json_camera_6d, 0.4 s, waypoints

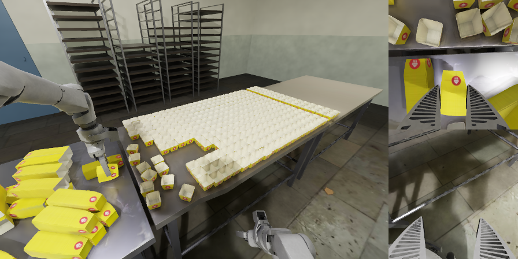R 275 515 776, 1 49 87, 100 0 -2, 119. L -415 188 750, 1 84 54, 51 46 -73, 60. Base. Camera 631, -2 -84 -54
{"right": {"position": [0.275, 0.515, 0.776], "rotation": [0.013, -0.873, 0.487, 1.000, 0.005, -0.018], "gripper": 0.119}, "left": {"position": [-0.415, 0.188, 0.750], "rotation": [0.860, -0.280, 0.427, 0.511, 0.457, -0.728], "gripper": 0.060}, "base": [0.000, 0.000, 0.000]}

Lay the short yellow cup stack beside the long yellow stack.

{"right": {"position": [0.275, 0.515, 0.776], "rotation": [0.013, -0.873, 0.488, 1.000, 0.005, -0.018], "gripper": 0.119}, "left": {"position": [-0.414, 0.190, 0.750], "rotation": [0.846, -0.299, 0.442, 0.533, 0.444, -0.720], "gripper": 0.057}, "base": [0.000, 0.000, 0.000]}
